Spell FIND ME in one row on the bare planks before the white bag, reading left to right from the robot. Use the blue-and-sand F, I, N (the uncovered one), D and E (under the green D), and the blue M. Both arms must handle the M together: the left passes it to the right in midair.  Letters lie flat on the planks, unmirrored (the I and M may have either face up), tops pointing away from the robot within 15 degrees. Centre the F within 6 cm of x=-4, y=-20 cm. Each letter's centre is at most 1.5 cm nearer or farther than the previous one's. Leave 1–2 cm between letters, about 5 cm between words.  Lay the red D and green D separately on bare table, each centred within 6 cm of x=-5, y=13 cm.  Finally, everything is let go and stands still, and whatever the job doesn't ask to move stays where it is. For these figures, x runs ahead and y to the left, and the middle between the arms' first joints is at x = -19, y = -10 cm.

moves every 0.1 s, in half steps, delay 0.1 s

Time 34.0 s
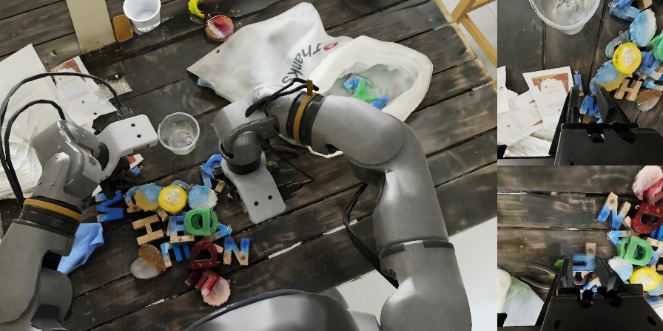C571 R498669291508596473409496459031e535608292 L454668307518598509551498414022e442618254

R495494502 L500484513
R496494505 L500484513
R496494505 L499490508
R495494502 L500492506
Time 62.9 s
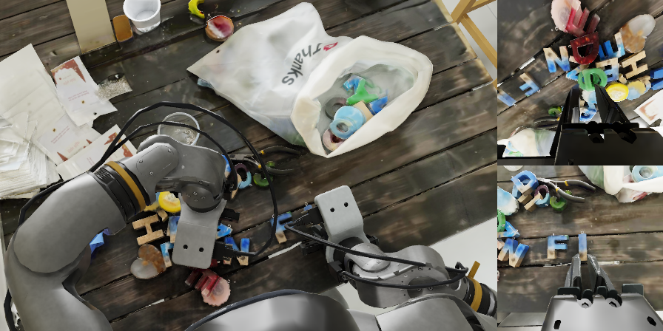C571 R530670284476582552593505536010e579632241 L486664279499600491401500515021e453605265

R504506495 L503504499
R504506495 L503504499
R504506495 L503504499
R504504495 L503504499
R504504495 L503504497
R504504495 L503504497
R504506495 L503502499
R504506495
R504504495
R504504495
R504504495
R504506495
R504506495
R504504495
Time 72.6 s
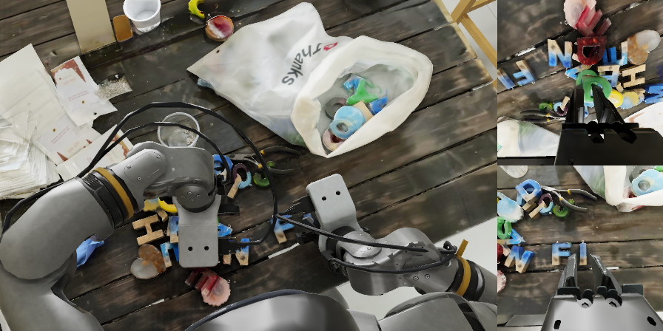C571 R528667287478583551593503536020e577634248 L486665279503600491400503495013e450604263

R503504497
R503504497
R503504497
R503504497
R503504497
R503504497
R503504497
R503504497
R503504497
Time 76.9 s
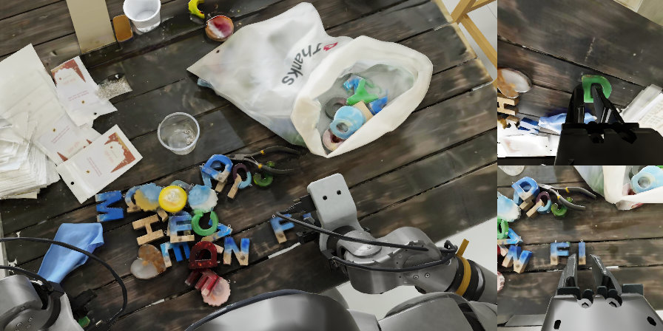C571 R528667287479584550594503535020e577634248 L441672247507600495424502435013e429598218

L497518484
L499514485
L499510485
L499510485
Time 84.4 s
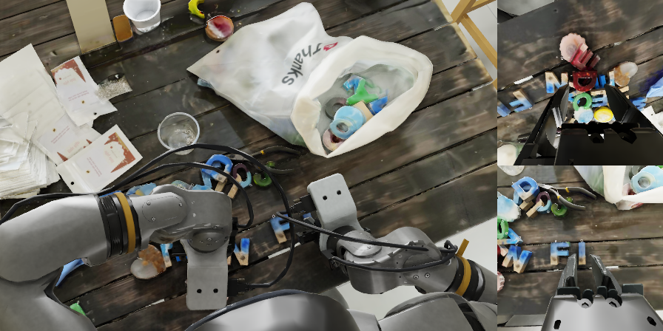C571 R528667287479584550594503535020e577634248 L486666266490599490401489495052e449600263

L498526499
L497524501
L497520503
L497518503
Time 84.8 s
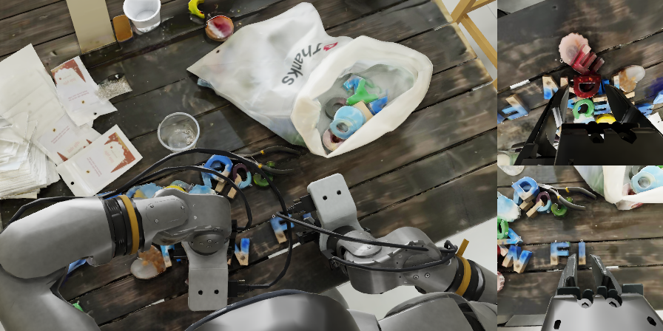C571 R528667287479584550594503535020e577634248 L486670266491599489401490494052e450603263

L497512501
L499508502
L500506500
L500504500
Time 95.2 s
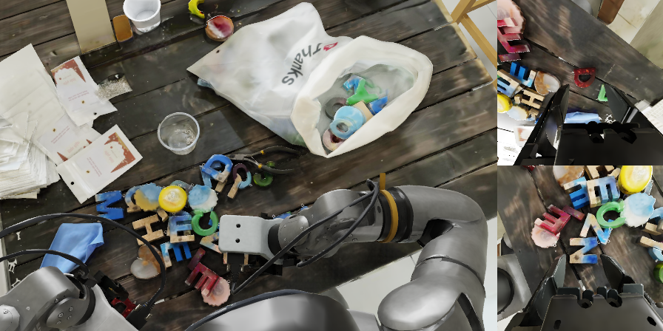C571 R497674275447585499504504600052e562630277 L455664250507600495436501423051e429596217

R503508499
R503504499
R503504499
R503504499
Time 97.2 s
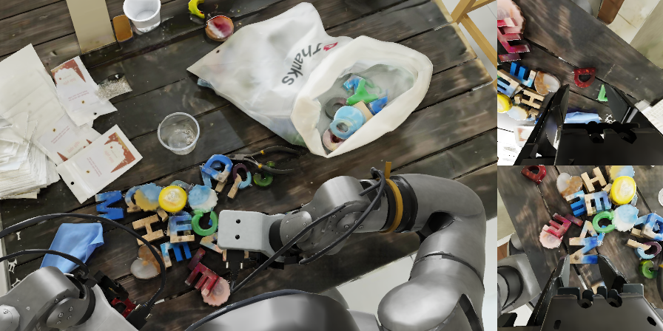C571 R497667276447585500505503600040e561628280 L455664250507600495436501423051e429596217

hold
hold
hold
hold
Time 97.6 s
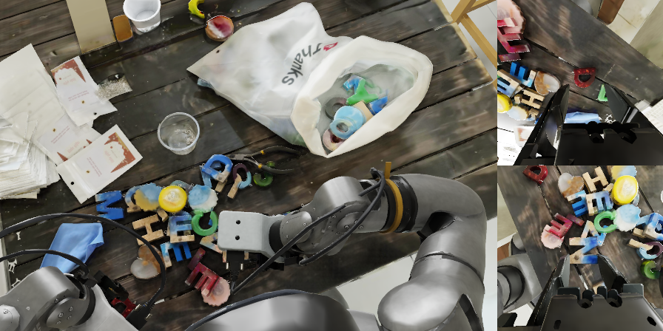C571 R497667275447585499505504600040e561627280 L455664250507600495436501423051e429596217

hold
hold
R513500505500496500490
R526500512500492500490
R549498524502486501490
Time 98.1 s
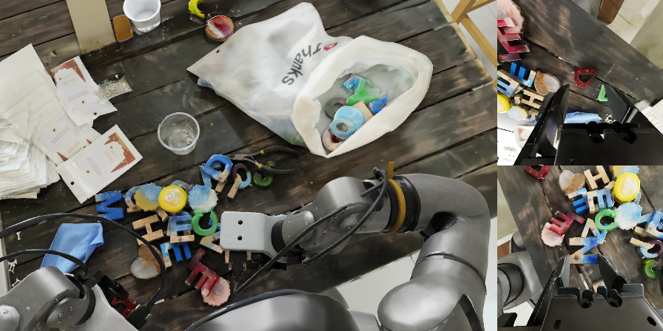C571 R499668275448585498503504600040e563626279 L455664250507600495436501423051e429596217

R558494532501480503490
R556492532503480503490
R552492528502476507490
R556496527500474506490
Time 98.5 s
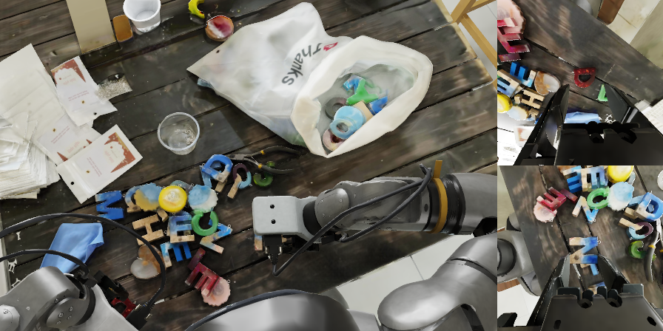C571 R510667280449586493494505600040e574615275 L455664250507600495436501423051e429596217

R562498534501476503490
R562498534501476503490
R568500536501476503490
R566502535501478503490
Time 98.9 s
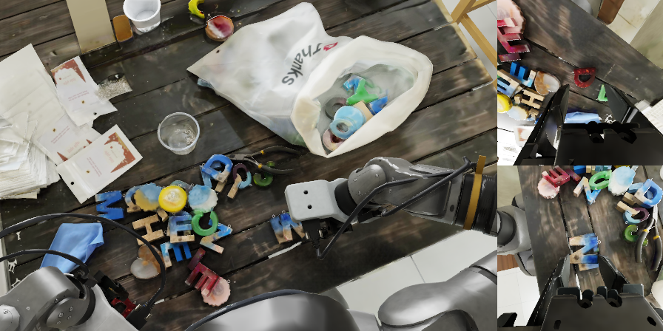C571 R521667285449585485480505598040e580606270 L455664250507600495436501423051e429596217

R543500527501484503490
R538506523502490501490
R537510520501492498490
R538512518501492498490
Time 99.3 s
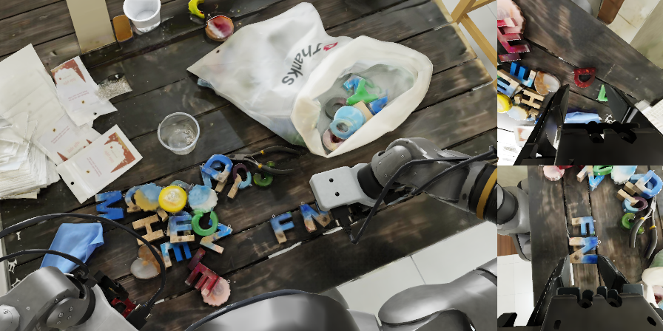C571 R528668289450584480470505595040e581604268 L455664250507600495436501423051e429596217

R532510518501494498490
R527510514
R523508513501498498490
R516506508
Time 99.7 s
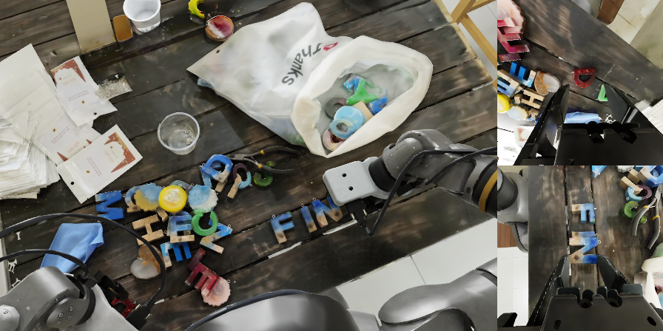C571 R533669291451584478466505594040e581604268 L455664250507600495436501423051e429596217

R512506507
R512506507
R514508507
R514510509e502514494
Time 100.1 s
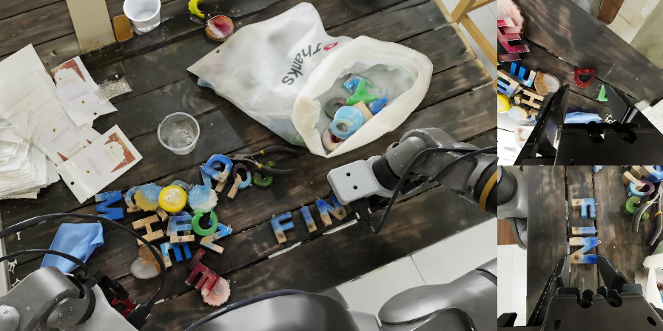C571 R534670292451584477464505593040e581605268 L455664250507600495436501423051e429596217

R512510509e502514494
R508504512
R508498514
R505500508
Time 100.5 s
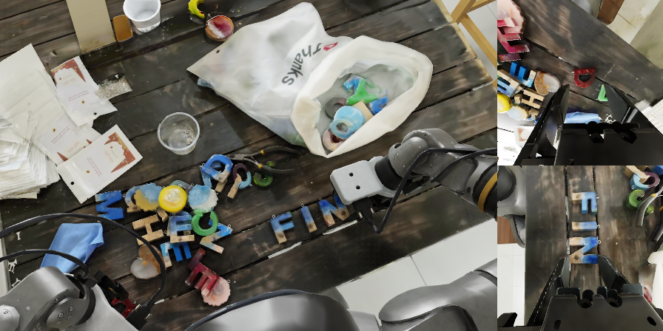C571 R535672292452584477464505593040e581607268 L455664250507600495436501423051e429596217

R504500506
R504500506
R504500506
R504498506
R504498506
R504498506
R504498508
R504498508
R504500506
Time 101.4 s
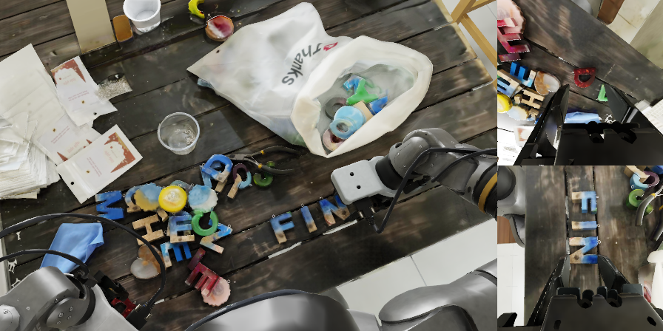C571 R536672292452584477464505593040e581607268 L455664250507600495436501423051e429596217

R504500506
R504500506
R502500505
R502500505
R502500505
R502500505
R502500505
R503500503
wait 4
R502504501
R500508500
R500510500
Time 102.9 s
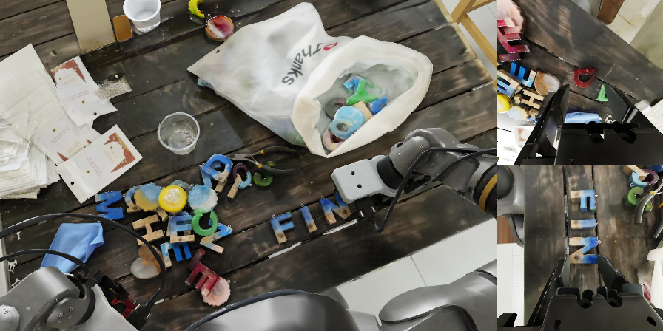C571 R536672293452585478465505594040e581607267 L455664250507600495436501423051e429596217

R501512498502500501490
R501514498
R501514496
R501512498
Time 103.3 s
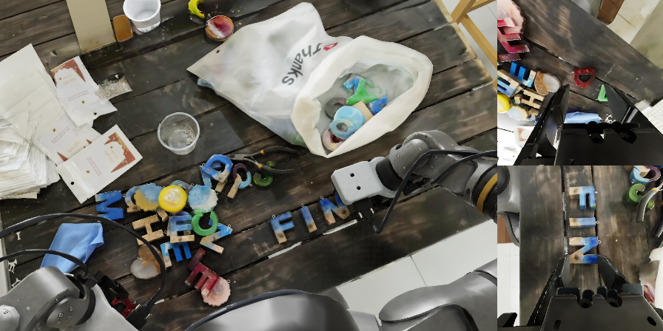C571 R536674293451585479466504594040e581608267 L455664250507600495436501423051e429596217

R501508498
R499506497
R499504497
R499504497
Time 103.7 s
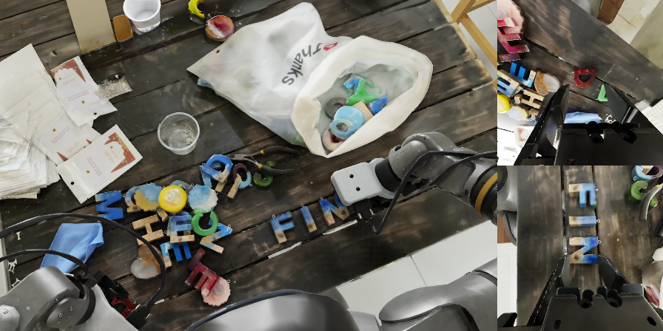C571 R536675293451585479465503594040e581609267 L455664250507600495436501423051e429596217

R499504497
R499504497
R501504498
R501502498
R501502496
R501502496500502500514
R501502498500502500511
R501502498498502499509
hold
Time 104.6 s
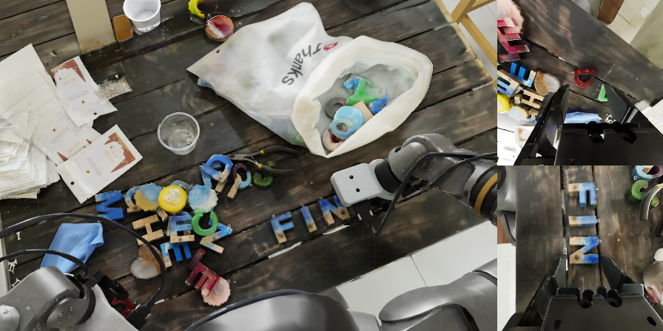C571 R536675293451585479466503594050e581609267 L455664250507600495436501423051e429596217

hold
hold
R500486500
R500472500
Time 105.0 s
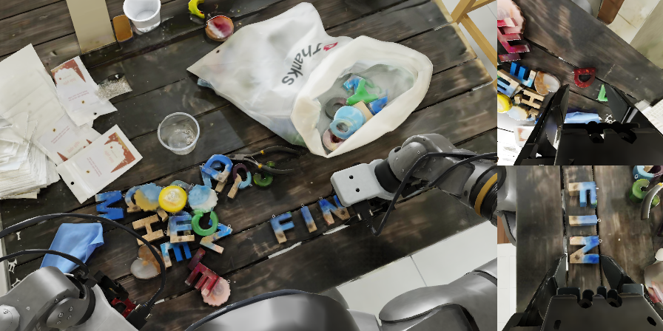C571 R536675293451585479466504594050e581608267 L455664250507600495436501423051e429596217

R485440499503490499500
R470418500505482498500
R444436501508476496500
R425466500506474496500
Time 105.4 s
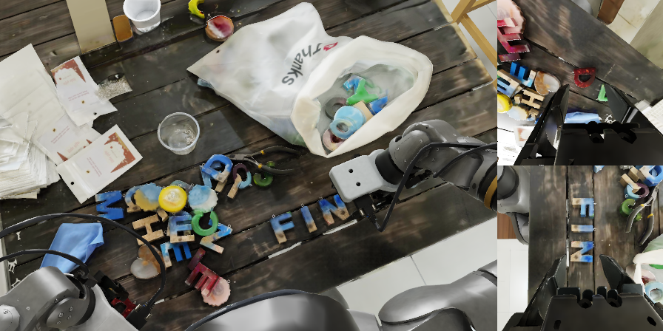C571 R534665293455587478459502591050e581604269 L455664250507600495436501423051e429596217

R431488502507476494500
R442502513507478488500
R442508519507476486500
R442510523509478488500
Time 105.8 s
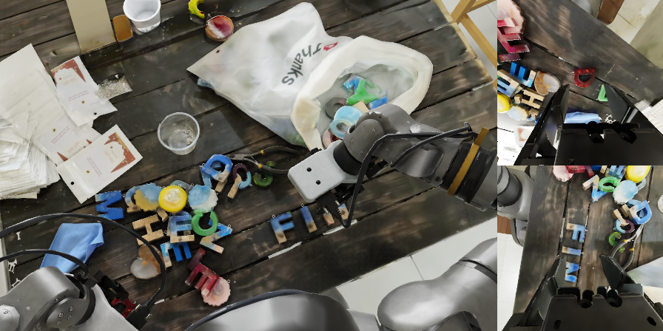C571 R519662294460588474445499583050e575609276 L455664250507600495436501423051e429596217

R449512528509480486500
R445512533509478488500
R447510534510478491500
R446510535511478489500
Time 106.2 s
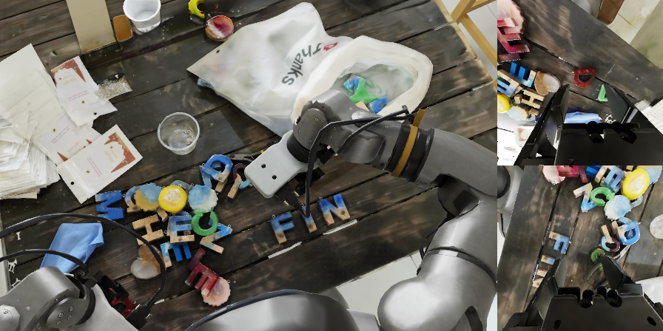C571 R507663298469591473433499574050e563615285 L455664250507600495436501423051e429596217

R444508537511476489500
R444506537510478491500
R471506527507486494500
R476504523506488496500e461480513
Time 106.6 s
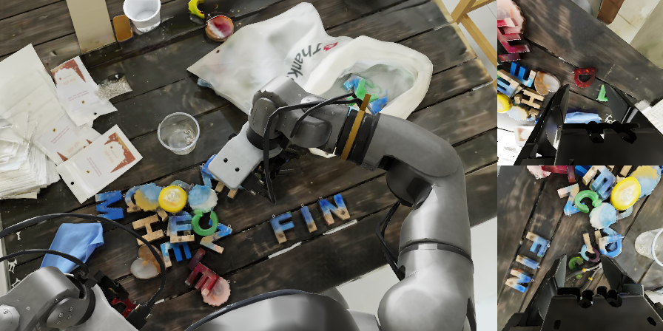C571 R496665302477594474423500564050e549616290 L455664250507600495436501423051e429596217

R473500520508488496500e459476513
R465498515505488498500
R471500510501490498500
R476496512502492501500
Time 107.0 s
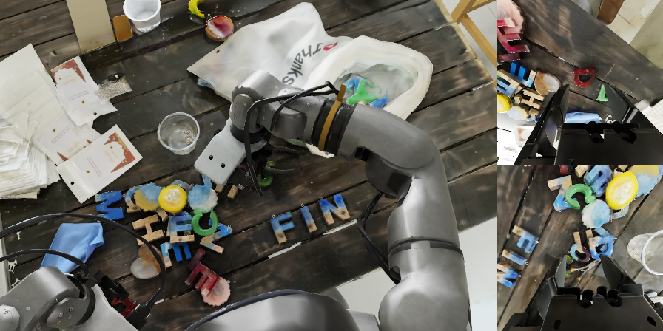C571 R492667305482595476419500559050e542614291 L455664250507600495436501423051e429596217

R481494512502492501500
R486494508504494501500
R486494508504494500500e483480504
R486492508504494500500e483478504
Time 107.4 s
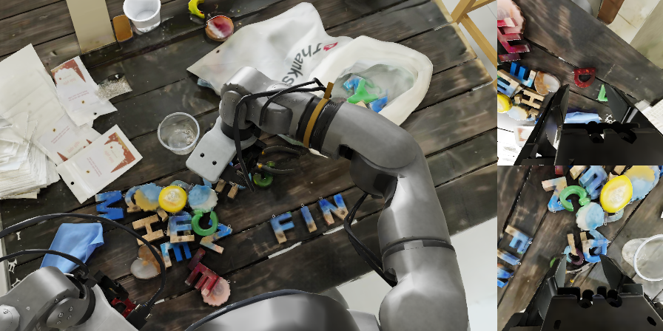C571 R490667306484596475417500556050e538614291 L455664250507600495436501423051e429596217

R485494505
R484496503
R481494506501496503500
R485490505
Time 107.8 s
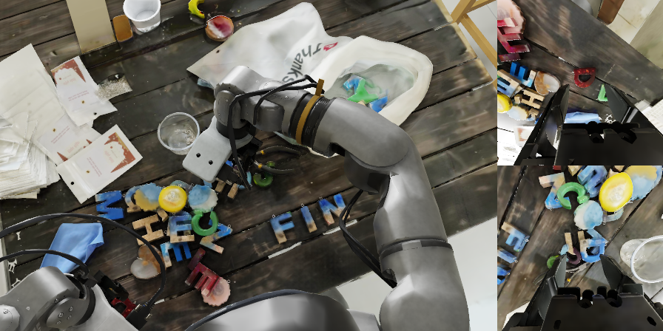C571 R488667307486596476416501554050e536612292 L455664250507600495436501423051e429596217

R490490505
R493490502
R493490502
R492490504
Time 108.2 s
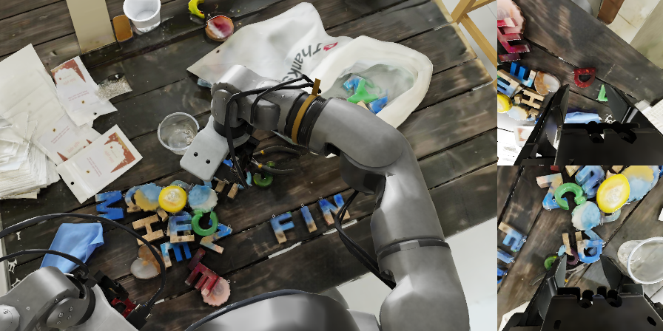C571 R488668307485596476415501553050e534612292 L455664250507600495436501423051e429596217

R492490504
R492490504
R491490501
R493490502
R493490502
R492490504
R492490504
R492490504
R491490501
R491490501
R494494500
R496494500
R494494500
R494494500
R496494500
R494494500
R496494500
R496494500
R494494500
R496494500
R489498500501496503500
R483502500501494503500
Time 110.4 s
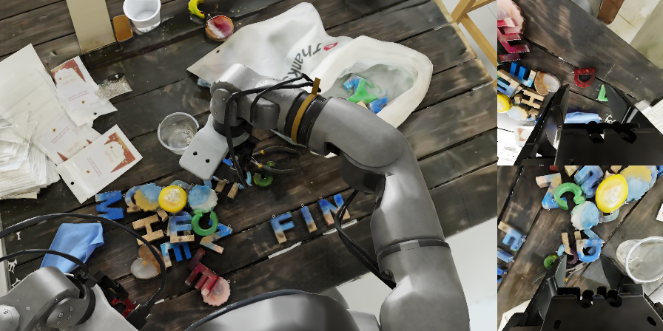C571 R487667307485596476415500553050e534612292 L455664250507600495436501423051e429596217

R482510502503494503500
R486514503504494501500
R490516505504494501500
R494520504
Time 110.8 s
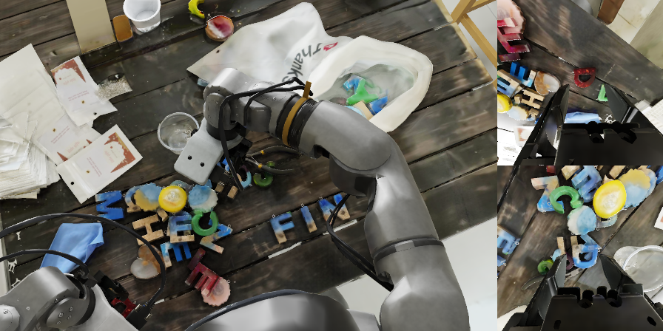C571 R484669307485596475413499550050e531613291 L455664250507600495436501423051e429596217

R499518504
R501516503
R499510502
R499508502
